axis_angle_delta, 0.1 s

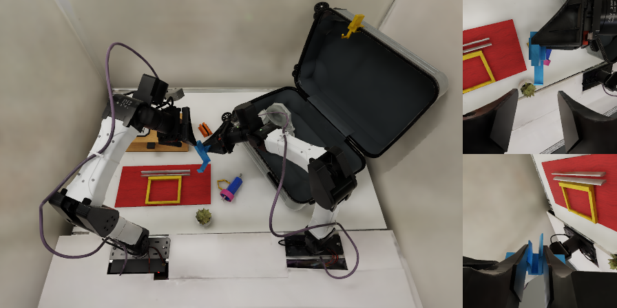R 305 73 201, 16 85 -50, -39 -41 -83, 18. L 261 127 296, 34 -45 -83, -15 -89 43, 51. Camera -180 5 950, 52 -2 -86, -2 -100 2

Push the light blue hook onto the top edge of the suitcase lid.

right position: -0.2 1.0 1.6; rotation: 0.83 -0.36 0.42 3.5; gripper: 0.1
left gripper: 5.2
